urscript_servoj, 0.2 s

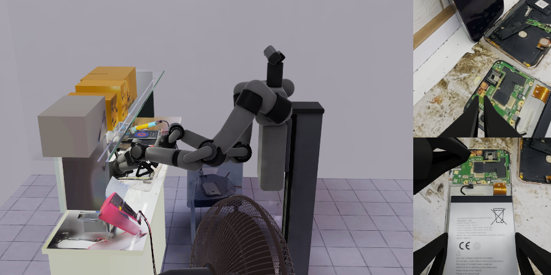R joints 13 -24 -22 -117 -20 76 13, 568 -32 27, 66 -2 -75, -1 -100 2, 67. L joints -33 11 -29 -72 7 31 -39, 672 -7 23, 42 -66 -63, -84 -54 0, 5. Torso joints 676. Base. Camera 269 1701 810, 1 -94 -34, -100 -1 0
servoj([0.2348, -0.4136, -0.3878, -2.0503, -0.3570, 1.3328, 0.2266]) # right
rq_move(66) # right
servoj([-0.5744, 0.1899, -0.4975, -1.2513, 0.1297, 0.5330, -0.6820]) # left
rq_move(241) # left
set_torso([0.676])
set_base([0.000, 0.000, 0.0000])

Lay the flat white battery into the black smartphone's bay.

servoj([0.2461, -0.4191, -0.3901, -2.0448, -0.3592, 1.3184, 0.2237]) # right
rq_move(95) # right
rq_move(238) # left
set_base([0.000, 0.000, 0.0001])
